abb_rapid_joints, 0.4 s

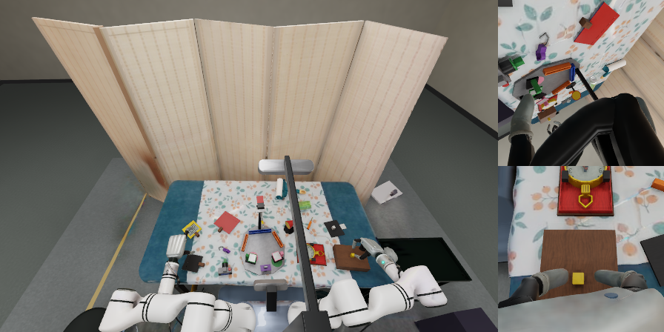R joints 10 -62 5 -64 -102 53 44, 307 -497 100, 5 54 -84, 99 -11 -1, 31, tips 1 94 117, -11 124 144, -15 84 77, -31 79 71, -50 84 67. L joints -5 -65 -4 -99 86 86 7, 342 371 208, 46 -70 -55, 84 15 52, 102, tips 35 67 144, 43 157 141, 39 79 81, 55 75 68, 71 79 61. Camera -112 74 1216, 70 -1 -72, -2 -100 -1
T_ROB_R: MoveAbsJ [10.3,-61.7,4.8,-64.5,-101.6,53.3,44.2], vmax, fine, tool0;
T_ROB_R: g_MoveTo 30.7;
T_ROB_R: Set_thumb [1.2,94.3,116.8];
T_ROB_R: Set_index [-10.9,124.1,143.9];
T_ROB_R: Set_middle [-14.6,83.6,77.5];
T_ROB_R: Set_ring [-31.3,78.8,71.1];
T_ROB_R: Set_little [-49.9,83.9,66.8];
T_ROB_L: MoveAbsJ [-5.1,-65.5,-3.7,-98.6,85.8,86.2,7.3], vmax, fine, tool0;
T_ROB_L: g_MoveTo 102.0;
T_ROB_L: Set_thumb [34.6,67.0,143.7];
T_ROB_L: Set_index [42.8,157.3,140.5];
T_ROB_L: Set_middle [38.7,79.4,80.5];
T_ROB_L: Set_ring [54.7,74.7,68.1];
T_ROB_L: Set_little [70.6,78.8,61.4];

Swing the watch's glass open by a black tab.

T_ROB_R: MoveAbsJ [13.1,-60.8,4.6,-68.1,-102.0,51.8,45.4], vmax, fine, tool0;
T_ROB_R: g_MoveTo 37.0;
T_ROB_R: Set_thumb [1.3,94.5,116.3];
T_ROB_R: Set_index [-10.9,124.0,143.8];
